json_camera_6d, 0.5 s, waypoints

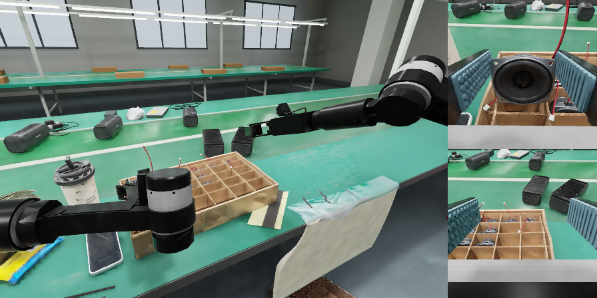R 103 -59 623, -45 0 90, 88 -19 44, 82. L -234 88 608, -47 -10 88, 87 -21 44, 62. Base. Camera 495, 1 -90 -43
{"right": {"position": [0.103, -0.059, 0.623], "rotation": [-0.175, -0.981, -0.082, 0.878, -0.193, 0.437], "gripper": 0.082}, "left": {"position": [-0.234, 0.088, 0.608], "rotation": [-0.136, -0.973, -0.187, 0.872, -0.208, 0.443], "gripper": 0.062}, "base": [0.000, 0.000, 0.000]}

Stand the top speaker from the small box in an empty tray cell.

{"right": {"position": [0.103, -0.059, 0.623], "rotation": [-0.174, -0.981, -0.084, 0.879, -0.193, 0.437], "gripper": 0.084}, "left": {"position": [-0.235, 0.106, 0.617], "rotation": [-0.137, -0.973, -0.186, 0.871, -0.208, 0.445], "gripper": 0.021}, "base": [0.000, 0.000, 0.000]}
